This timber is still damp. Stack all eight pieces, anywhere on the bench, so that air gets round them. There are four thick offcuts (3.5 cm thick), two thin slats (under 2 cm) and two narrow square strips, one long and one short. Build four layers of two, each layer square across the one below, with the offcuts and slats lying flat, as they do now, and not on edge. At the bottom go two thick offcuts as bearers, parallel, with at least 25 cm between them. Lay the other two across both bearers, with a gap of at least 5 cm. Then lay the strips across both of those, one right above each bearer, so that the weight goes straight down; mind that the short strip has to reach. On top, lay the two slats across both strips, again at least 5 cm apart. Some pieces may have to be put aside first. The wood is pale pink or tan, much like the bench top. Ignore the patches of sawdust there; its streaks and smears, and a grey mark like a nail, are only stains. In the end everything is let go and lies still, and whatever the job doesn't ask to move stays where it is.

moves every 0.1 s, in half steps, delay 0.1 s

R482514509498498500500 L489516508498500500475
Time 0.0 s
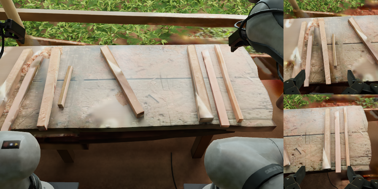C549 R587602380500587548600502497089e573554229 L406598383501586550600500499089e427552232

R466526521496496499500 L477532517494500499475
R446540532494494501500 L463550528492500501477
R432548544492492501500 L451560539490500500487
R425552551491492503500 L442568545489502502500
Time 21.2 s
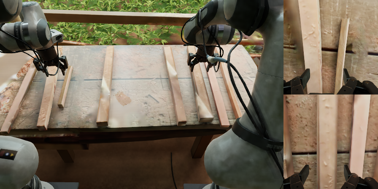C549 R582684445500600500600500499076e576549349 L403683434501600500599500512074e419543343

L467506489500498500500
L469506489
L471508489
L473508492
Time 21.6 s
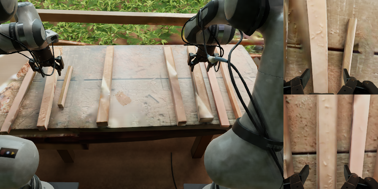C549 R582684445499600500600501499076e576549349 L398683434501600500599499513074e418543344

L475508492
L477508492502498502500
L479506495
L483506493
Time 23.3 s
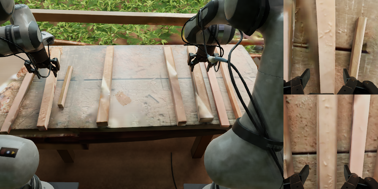C549 R582685445499600500600501499076e576550349 L394684432500600500599500514074e417543344

R498518498
R498534498500502498500
R498550500
R497560504
R498556510
R498550512
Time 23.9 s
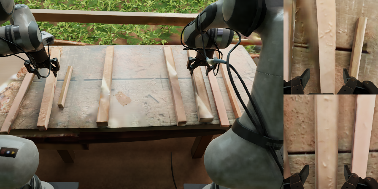C549 R582692443499600498600501499076e576552352 L394684432500600500599500514074e417543344

R499534516504504499500
R499522518506504499500
R499514518506504499500
R499510518506504499500
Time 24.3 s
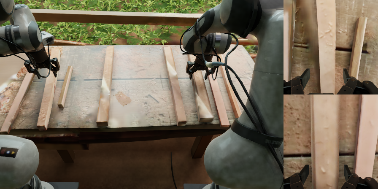C549 R582696443499600497600501499076e576555354 L394684432500600500599500514074e417543344

R499506516506504499500
R497504516506504499500
R497504516504502499460
R498504514504502499460
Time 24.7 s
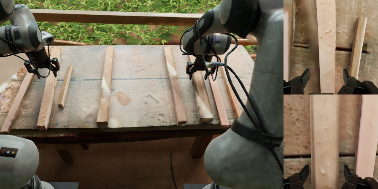C549 R582697443499600498600501499074e576555354 L394684432500600500599500514074e417543344

R498504514504502499460
R498504512504502499460
R499502508504502499460
R499502508502502498460
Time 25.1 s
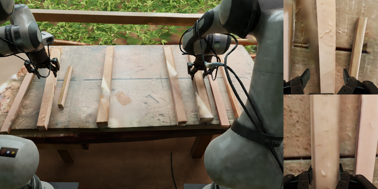C549 R582697444499600498600501499053e576555354 L394684432500600500599500514074e417543344

R499502508502502498460
R499502506502502498460
R499502506
R499502504
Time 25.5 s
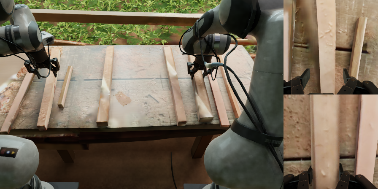C549 R582697445500600499600500498053e576555354 L394684432500600500599500514074e417543344

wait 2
R500486502
R500470502
R493440503500504500490
R489410502500506500490
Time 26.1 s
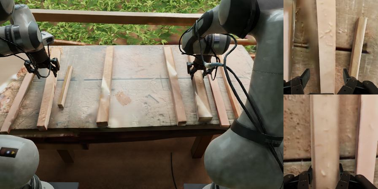C549 R581697446500600500600500497053e576555354 L394684432500600500599500514074e417543344

R474390500500514500490
R461380492496522499490
R442390485494532501490
R430404483492540501490
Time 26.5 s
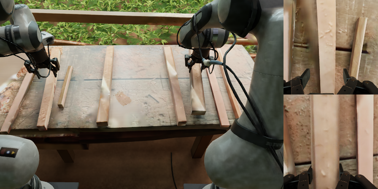C549 R576685450500600503599500486053e573552351 L394684432500600500599500514074e417543344

R422428483492546501490
R419446485492550501490
R419460487492552501490
R421468489491552503490
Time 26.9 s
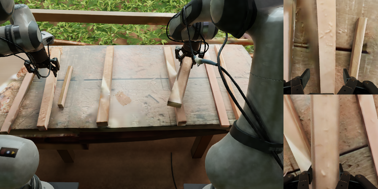C549 R563680451500600503593501464053e567549349 L394684432500600500599500514074e417543344

R422474493491552503490
R423480498492552501490
R423486500492552501490
R423488502492552501490
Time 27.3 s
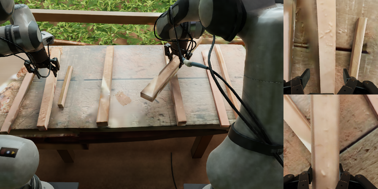C549 R549679452500600503580502440053e561550349 L394684432500600500599500514074e417543344

R420488503492554501490
R422488504492554501490
R422486506492554501490
R422486506492552501490
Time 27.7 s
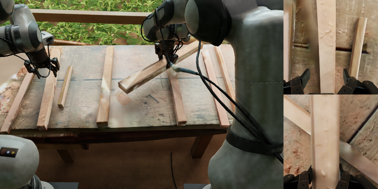C549 R535681453500600503560503420053e555553350 L394684432500600500599500514074e417543344

R422486506492552501490
R424486508492552501490
R451484504492536501490
R457484503492534501490
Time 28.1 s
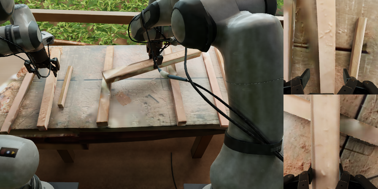C549 R522682455500600504536503407053e548557352 L394684432500600500599500514074e417543344

R463482502492532501490
R465482501492532499490
R474480498492522499490
R476480496490518498490
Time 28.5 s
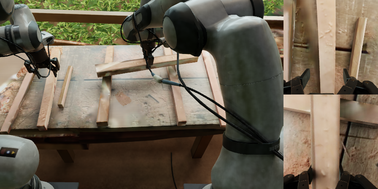C549 R513683457500600504519504402053e544561352 L394684432500600500599500514074e417543344

R483480495490516500490
R486478496492516501490
R488478496492514501490
R491478494492512501490
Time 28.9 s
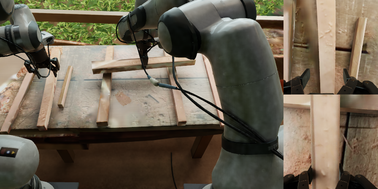C549 R509684458500600504511504401053e541563353 L394684432500600500599500514074e417543344

R491478494492512501490
R491478492492512501490
R493476493490510498490
R500476490490506498490
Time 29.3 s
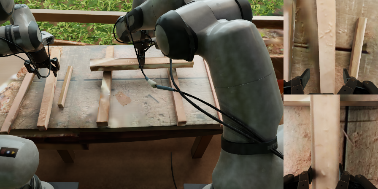C549 R507684458500600504505504400053e540564353 L394684432500600500599500514074e417543344

R504476490492502501490
R508476491492500501490
R512474490492500501490
R512474490492500501490
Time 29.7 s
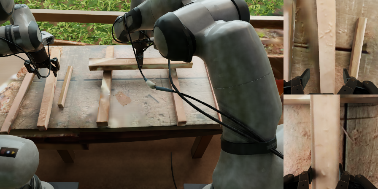C549 R506684458500600503503503400053e540565353 L394684432500600500599500514074e417543344

R510474489492500501490
R508476489492500501490
R506482489494498501490
R504488488
